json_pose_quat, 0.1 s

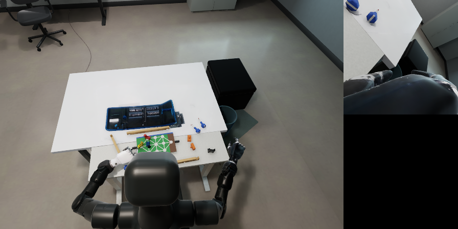R 454 -494 135, 92 13 -37, 38 -55 75, 28, tips -33 87 168, -36 138 179, -33 94 115, -52 94 112, -70 99 108. L 423 173 88, 80 -43 -43, -16 -83 53, 42, tips 3 84 165, 5 148 178, 14 99 111, 32 102 111, 50 107 111. Camera -87 -48 1237, 57 -3 -82, -3 -100 2
{"right": {"position": [0.454, -0.494, 0.135], "rotation": [0.215, 0.710, 0.422, 0.520], "gripper": 0.028, "thumb": [-0.033, 0.087, 0.168], "index": [-0.036, 0.138, 0.179], "middle": [-0.033, 0.094, 0.115], "ring": [-0.052, 0.094, 0.112], "little": [-0.070, 0.099, 0.108]}, "left": {"position": [0.423, 0.173, 0.088], "rotation": [0.283, 0.843, 0.054, 0.454], "gripper": 0.042, "thumb": [0.003, 0.084, 0.165], "index": [0.005, 0.148, 0.178], "middle": [0.014, 0.099, 0.111], "ring": [0.032, 0.102, 0.111], "little": [0.050, 0.107, 0.111]}}

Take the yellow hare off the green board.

{"right": {"rotation": [0.214, 0.711, 0.422, 0.520], "gripper": 0.033, "index": [-0.036, 0.137, 0.178]}, "left": {"position": [0.435, 0.170, 0.088], "rotation": [0.229, 0.842, -0.082, 0.481], "gripper": 0.038}}
